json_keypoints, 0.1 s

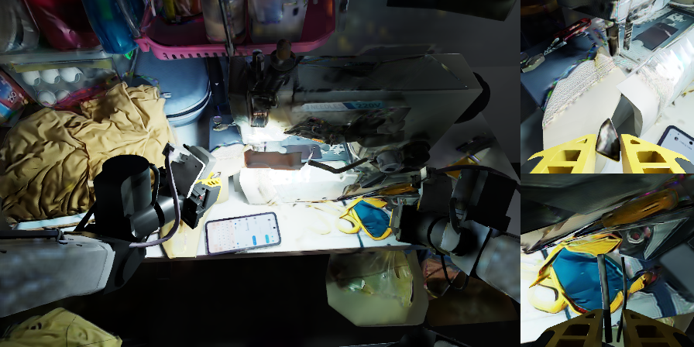R 250 -315 92, 52 -6 -85, -20 -98 -5, 11. L 327 63 148, 64 -63 -44, -70 -71 1, 15. Camera 57 2 639, 49 -6 -87, -7 -100 3
{"right": {"points": [187.5, -307.0, 194.4, 253.4, -299.2, 93.1, 247.0, -329.8, 91.5]}, "left": {"points": [250.6, 138.0, 201.3, 315.1, 50.1, 148.3, 339.5, 75.0, 148.1]}}

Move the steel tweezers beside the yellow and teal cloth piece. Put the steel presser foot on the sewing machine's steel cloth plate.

{"right": {"points": [176.0, -263.0, 185.2, 238.9, -266.1, 82.1, 229.1, -292.5, 80.7]}, "left": {"points": [291.1, 154.5, 218.3, 343.5, 57.1, 169.0, 369.5, 75.9, 170.0]}}
